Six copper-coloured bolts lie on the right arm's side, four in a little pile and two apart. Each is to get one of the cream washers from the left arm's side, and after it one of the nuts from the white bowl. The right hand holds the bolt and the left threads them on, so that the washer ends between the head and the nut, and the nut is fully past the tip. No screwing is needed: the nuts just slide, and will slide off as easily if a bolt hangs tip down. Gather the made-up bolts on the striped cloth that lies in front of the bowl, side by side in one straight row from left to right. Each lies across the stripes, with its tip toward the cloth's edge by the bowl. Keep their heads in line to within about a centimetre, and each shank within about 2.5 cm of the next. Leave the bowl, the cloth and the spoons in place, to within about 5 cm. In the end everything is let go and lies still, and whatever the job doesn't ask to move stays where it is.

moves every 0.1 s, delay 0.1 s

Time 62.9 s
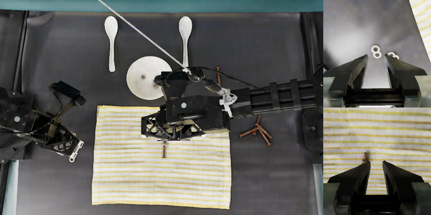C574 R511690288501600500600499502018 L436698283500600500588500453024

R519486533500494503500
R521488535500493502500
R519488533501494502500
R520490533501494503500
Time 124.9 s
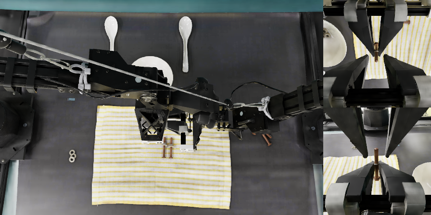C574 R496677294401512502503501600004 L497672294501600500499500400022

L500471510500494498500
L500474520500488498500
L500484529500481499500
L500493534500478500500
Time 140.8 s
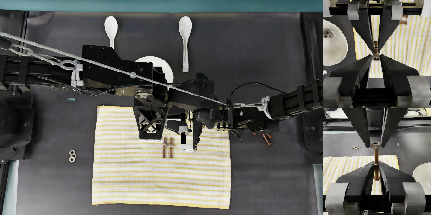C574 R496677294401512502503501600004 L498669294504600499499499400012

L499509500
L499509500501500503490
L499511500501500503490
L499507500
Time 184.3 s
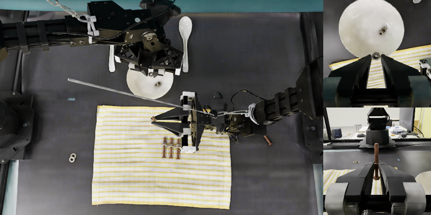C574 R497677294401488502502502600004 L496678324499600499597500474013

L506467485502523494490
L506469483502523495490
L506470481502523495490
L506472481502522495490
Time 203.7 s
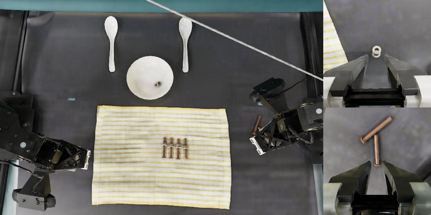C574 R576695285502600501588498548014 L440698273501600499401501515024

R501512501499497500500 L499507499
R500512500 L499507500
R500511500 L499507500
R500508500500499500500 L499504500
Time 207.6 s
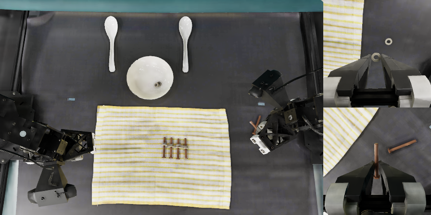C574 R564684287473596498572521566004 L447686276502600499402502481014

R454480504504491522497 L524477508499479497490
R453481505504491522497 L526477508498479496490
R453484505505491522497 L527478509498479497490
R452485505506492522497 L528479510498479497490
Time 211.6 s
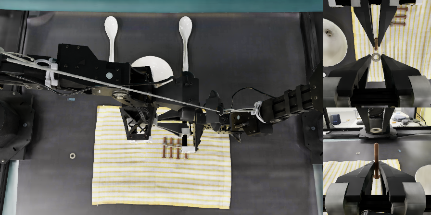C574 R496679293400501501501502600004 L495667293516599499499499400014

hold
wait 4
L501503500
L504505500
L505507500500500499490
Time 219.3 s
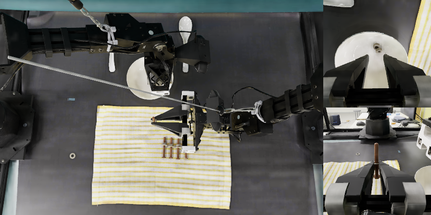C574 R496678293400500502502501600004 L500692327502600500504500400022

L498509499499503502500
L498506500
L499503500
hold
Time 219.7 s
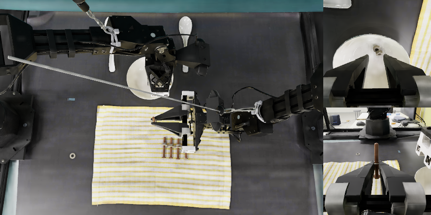C574 R496678293400500502502501600004 L500695327500600500502500400022

hold
hold
hold
L497497494500498499500
L495496490500495498500
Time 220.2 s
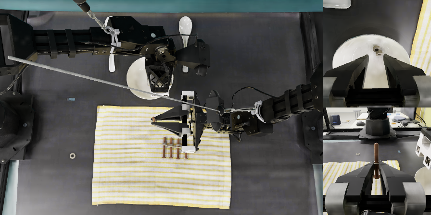C574 R496678293400500502502501600004 L500695327500600500502500400022

L494498490501495498500
L496499491500496498500
L497504493
L497506495
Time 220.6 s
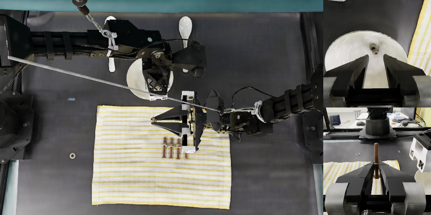C574 R496678293400500502502501600004 L498697325500600500507500400022

L498505496500499500500
L499505497
L499507496
L499507496
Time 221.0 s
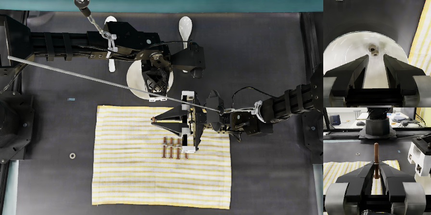C574 R496678293400500502502501600004 L498699325501600500508500400022

L498507499
L496507500500499501500
L496506501
L497505500
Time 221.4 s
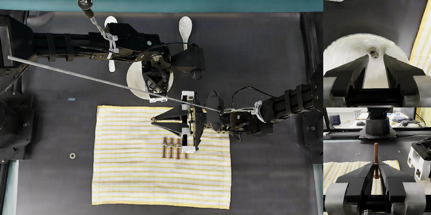C574 R496678293400500502502501600004 L498700325501600500508500400022

L497503501
L497502500
L497502500
L497502500
L497502501
L497502500
L497502500
L498502500
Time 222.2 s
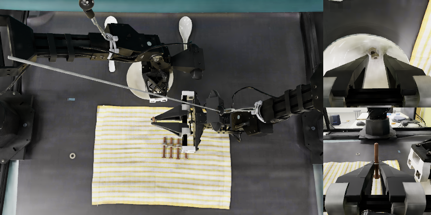C574 R496678293400500502502501600004 L498701325501600500509500400022

L498501500
L498502500
L498502500
L498501500
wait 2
L498501500
L498501500
L498502500
L498501501
L498502500
L498501500
L498502501
L498502500
L498503500
L498504500
L499504500
L499503500
L498504500
L498505500
L499504500
L499503500
L497505501
L498505500
L499503500
L498504500
L498504500
L499504500
L498504500
L499504500
L498504500
L503492502500500499500
L509480503501500498500
L507475503
L507471502
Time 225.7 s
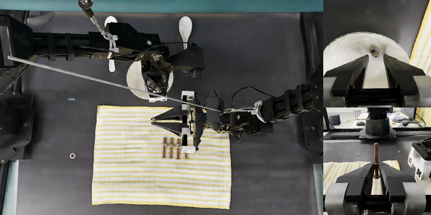C574 R496678293400500502502501600004 L498699325500600500509500400022

L504477501
L503483501501500497500
L502489501500500498500
L499493500500500499500
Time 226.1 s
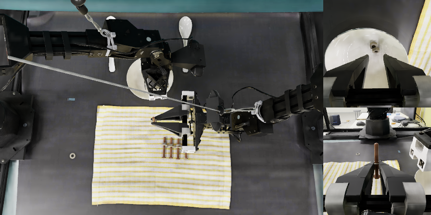C574 R496678293400500502502501600004 L497696325499600500509500400022

L500493500
L502491499
L503491500
L503490500
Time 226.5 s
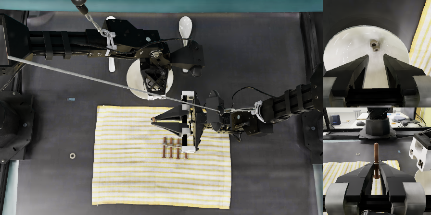C574 R496678293400500502502501600004 L496697325498600499510500400022

L504490500
L504490500
L503492501
L503494500
L502496500
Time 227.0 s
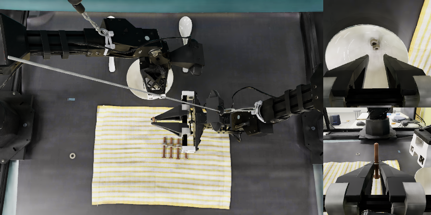C574 R496678293400500502502501600004 L496695325500600500510500400022

L501498500
L502498500
L502499500
hold
L501498501
L501500500
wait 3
L501507497500500501500
L500513493500501502500
L500514493
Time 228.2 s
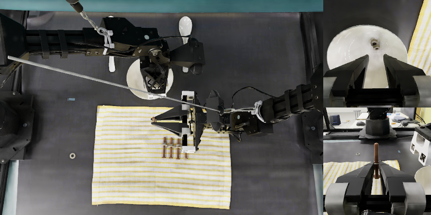C574 R496678293400500502502501600004 L497695325501600500510500400022

L499518493
L498520495
L496519496499501503500
L495519497499501503500
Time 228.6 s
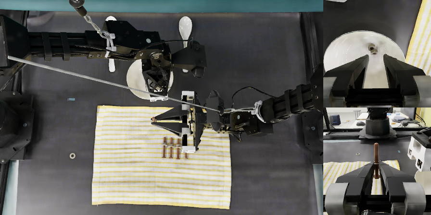C574 R496678293400500502502501600004 L499697325502600500509500400022

L494519497499501504500
L493519497499500504500
L493515499499500503500
L494512502499499502500
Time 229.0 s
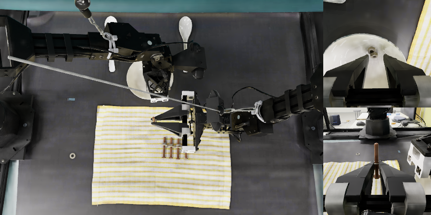C574 R496678293400500502502501600004 L499699325502600500509500400022

L494511503
L494510502
L493510501
L493511500
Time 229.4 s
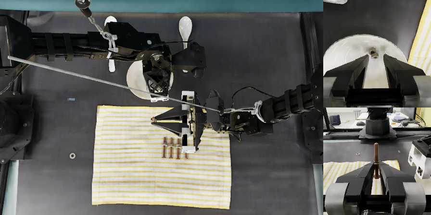C574 R496678293400500502502501600004 L499699325502600500509500400022

L493511499
L493511499
L495509500
L496506500
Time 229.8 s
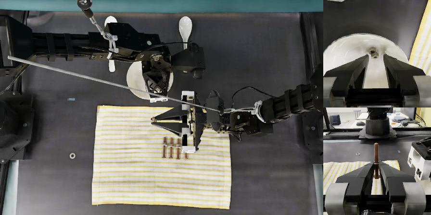C574 R496678293400500502502501600004 L498700325501600500509500400022

L498504500
L499502500
L499502500
L499502500
L499502500
hold
L499502500
hold
L499502500
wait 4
L499502500
L499502500
hold
L500502500
L499504500
L499504500
L499504500
L499504500
L499503500
L499504500
L500503500
L500503500
L499503500
L499504500
L499504500
L500503500
L500503500
L499504499
L499504500
L505492501501500498500
L510481503501500497500
L508475502501500497500
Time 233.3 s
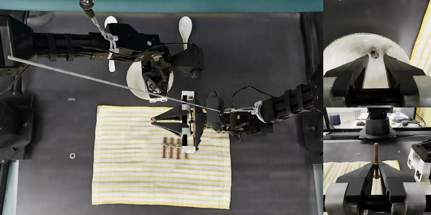C574 R496678293400500502502501600004 L498701325501600499509499400022

L506470502501500497500
L504475501501500497500
L503480501501500497500
L503485501501500497500
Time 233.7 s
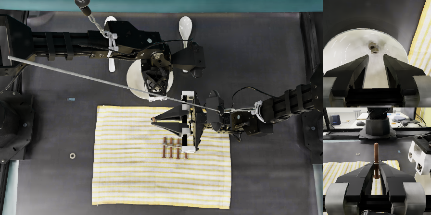C574 R496678293400500502502501600004 L497698325498600499509499400022

L501487501501500498500
L502486501
L502486501
L503486502501500497500
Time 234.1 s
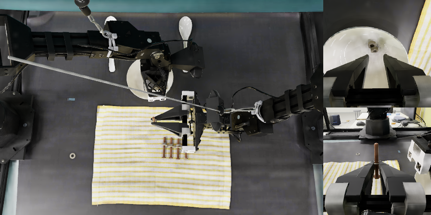C574 R496678293400500502502501600004 L496698325497600499509499400022

L504486502501500497500
L504486502501500497500
L505486501501500496500
L504488501501500497500
L503492501
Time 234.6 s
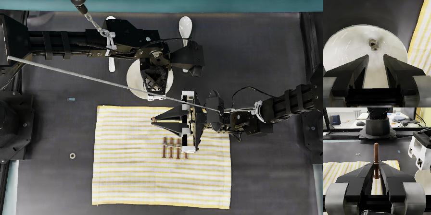C574 R496678293400500502502501600004 L496696325499600499510499400022

L502496500
L502498500
L501498500
L502498500
L502498500
hold
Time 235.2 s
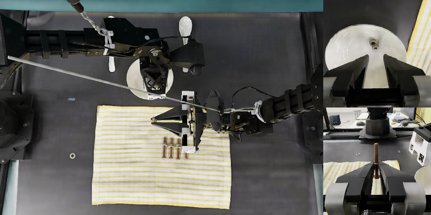C574 R496678293400500502502501600004 L497695325500600499509499400022

hold
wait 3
L507503502500503500500
L513505505500506500500
L510507504500505501500
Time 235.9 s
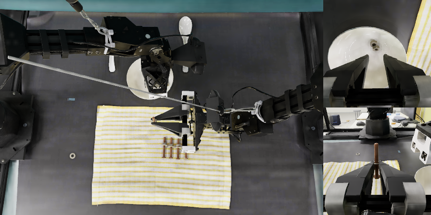C574 R496678293400500502502501600004 L500693326502600500506500400022

L505515503500504502500
L504517503500504502500
L500519501499503503500
L497518500499501503500
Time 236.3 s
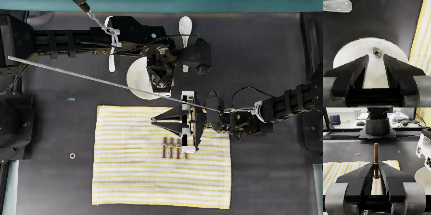C574 R496678293400500502502501600004 L501695327502600500502500400022

L495517499
L495516499
L494519499499501503500
L494520499499501503500
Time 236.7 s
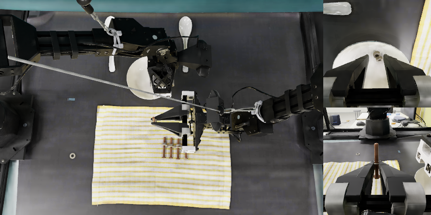C574 R496678293400500502502501600004 L502697327502600500502500400022

L493519499499500504500
L494515499499500503500
L495513499
L495511499
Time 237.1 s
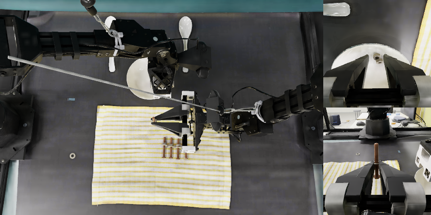C574 R496678293400500502502501600004 L502698327502600500501500400022

L494512499
L495512499
L495512499
L495512499
L495509499
L496506499
L498504499
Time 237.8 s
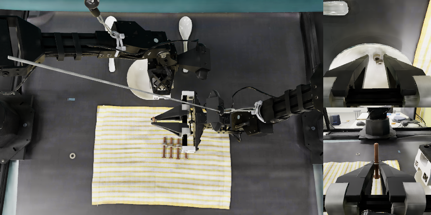C574 R496678293400500502502501600004 L501700327500600500502500400022

L499503499
L499502500
hold
L499502499
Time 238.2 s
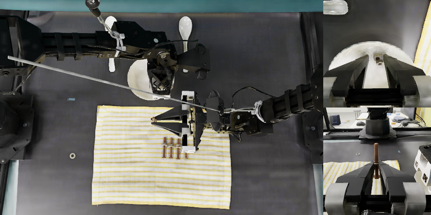C574 R496678293400500502502501600004 L501700327500600500501500400022

L499502499
L500502499
hold
L499502500
hold
L499502500
L499502500
hold
L499502500
L500503499
L499504500
L500503499
L499503500
L499503500
L499503500
L500503500
L499503499
L499503500
L499503500
L499503500
L499503500
L499503500
L499503499
L499503500
L499503500
L499503500
L499503500
L500503500500500499478
L500503499500500499478
L499503500500500500487
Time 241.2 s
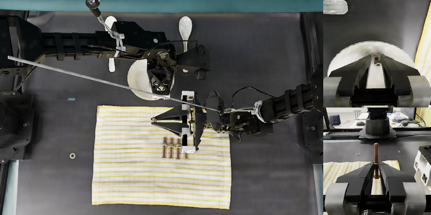C574 R496678293400500502502501600004 L501701327501600500501500400013

L500503500500500500488
L500503500500500500488
L504491501500500499490
L509480502501500497490
L509472501501500497490
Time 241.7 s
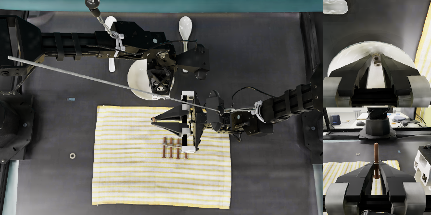C574 R496678293400500502502501600004 L501701327500600500501500400013

L510466500501501497490
L508451496501500496490
L508439492501498495490
L506429487501497495490
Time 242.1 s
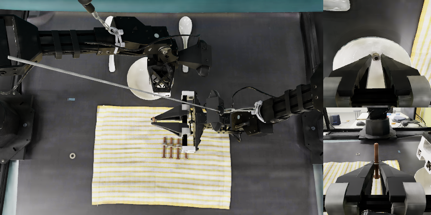C574 R496678293400500502502501600004 L501694326498600499502499400013

L502428484501496496490
L500430475501498496490
L498434468501500496490
L498448461501502496490
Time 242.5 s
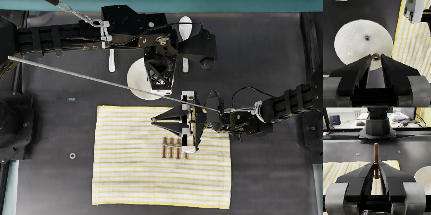C574 R496678293400500502502501600004 L499673319498600499505499400013

L498460459501504495490
L497469461501504495490
L496480465501503496490
L495488470500502497490
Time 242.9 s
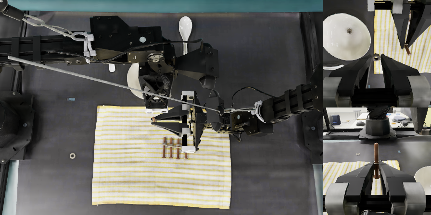C574 R496678293400500502502501600004 L498666307500600499501499400013

L496492476500502497490
L498492481500502497490
L499490484500501497490
L499491487501500497490
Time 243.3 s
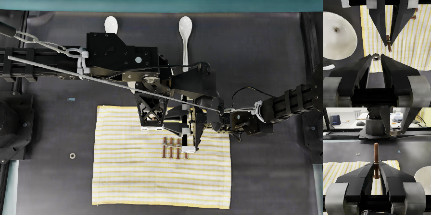C574 R496678293400500502502501600004 L497667299499600499498499400013

L499492490501500496490
L499493491500500496490
L500493492500500497490
L500493492500499497490
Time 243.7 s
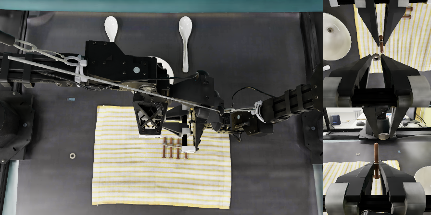C574 R496678293400500502502501600004 L496668296499600499498499400013

L500492491500500497490
L501491493500500497490
L501489496500500497490
L501489498500499497490
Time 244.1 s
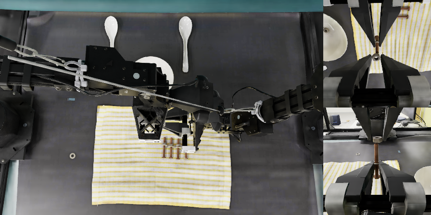C574 R496678293400500502502501600004 L496669294499600499498499400013

L501489498500499497490
L501489498500499497490
L502489498500500496490
L501491498
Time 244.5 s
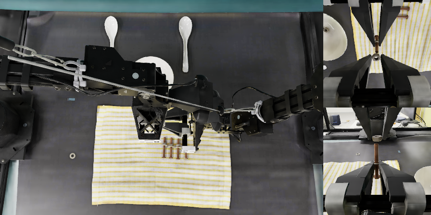C574 R496678293400500502502501600004 L496668293500600499499499400013

L501493499
L500498500
hold
hold
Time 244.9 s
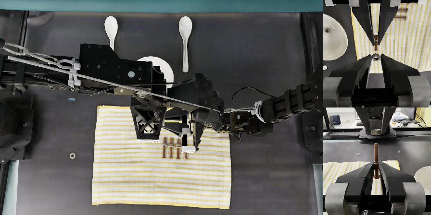C574 R496678293400500502502501600004 L496667293502600499498499400013

L501503500
L503505500
L504507500
L504510500
L503509500
L502508500
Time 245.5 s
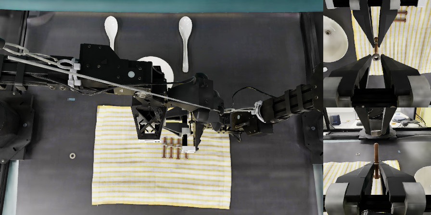C574 R496678293400500502502501600004 L497667293504600499499499400013

L501507500
L501507500
L501507500
L501507500
L501507500
L501505500
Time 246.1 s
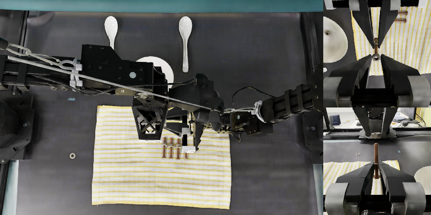C574 R496678293400500502502501600004 L497668293503600499499499400013

L501502500
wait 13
L501502499
L501503500
L501506500501500501490
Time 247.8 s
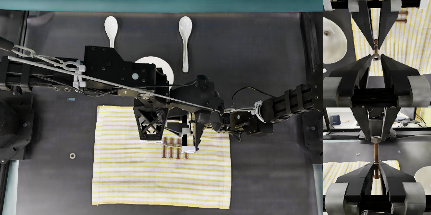C574 R496678293400500502502501600004 L497669293503600499499499400013

L500509500
L500509499500500502490
L499509499
L500510499500500503490
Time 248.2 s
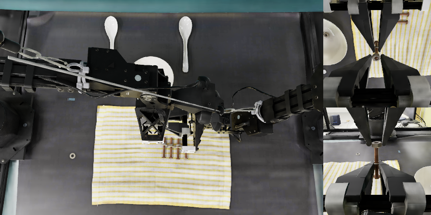C574 R496678293400500501501501600004 L498671293502600499499499400013

L500507500
L499505500
hold
hold
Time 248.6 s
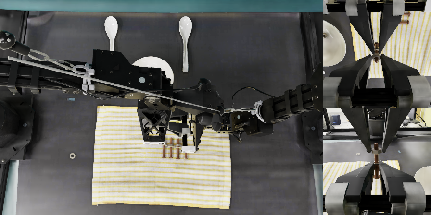C574 R497678293400500501501501600004 L498673293500600499499499400012

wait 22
L500500500500500500514
L500500500500500500513
L500500500500500500510
hold
hold
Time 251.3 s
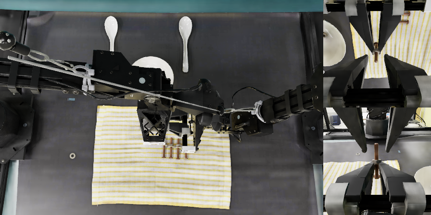C574 R497678293400500501501501600004 L498673293500600499499499400024

hold
L502485500500500498500
L503470500500500497500
L505469500500501496500
R504500498496500496497 L496475497500501496500
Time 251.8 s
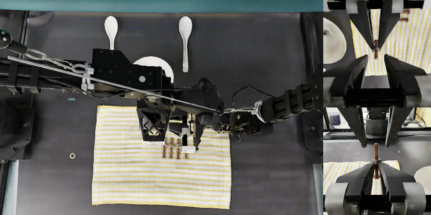C574 R497678293400500501501501600004 L498670293499600499499499400024

R508500497491500493497 L485483495500502498500
R512499494487500489497 L478489493
R514498494484500486497 L477495491500503499500
R514500491483500484497 L477498491500503499500
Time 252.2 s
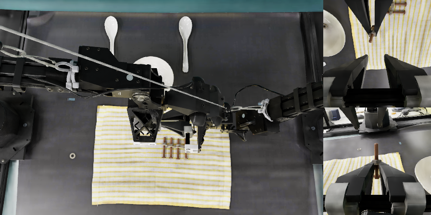C574 R499679293401510502503513599004 L493667292499600500497499400024

R514501490484500484497 L477499491500503499500
R515502488484501484497 L478499492500503498500
R515503488484502484497 L478500492500503498500
R515502488485503484497 L478501492500503498500
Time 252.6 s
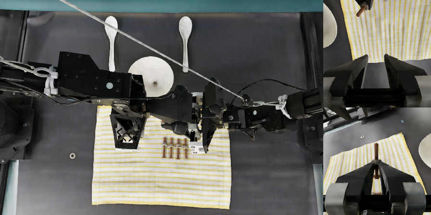C574 R504679291404529500510533594004 L484668289498600500494500400024

R514503489485503484497 L478502492500503498500
R515504489485504483497 L479503492500503498500
R514504489486504483497 L479503492500503499500
R512502487487505483497 L479504492500503499500
